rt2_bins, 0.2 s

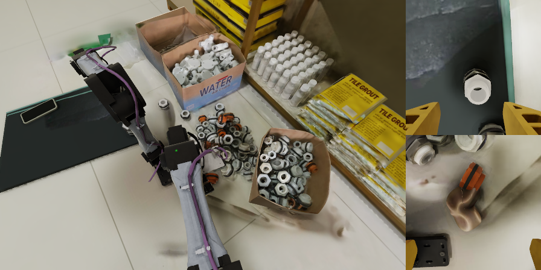R 105 67 168, 26 -1 -97, -4 -100 0, 93. L -66 562 133, 5 19 -98, 97 -26 0, 47. Camera 33 -87 784, 22 41 -89, 89 -46 1

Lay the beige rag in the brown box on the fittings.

0 126 132 109 127 129 128 0 128 128 128 128 128 128 125
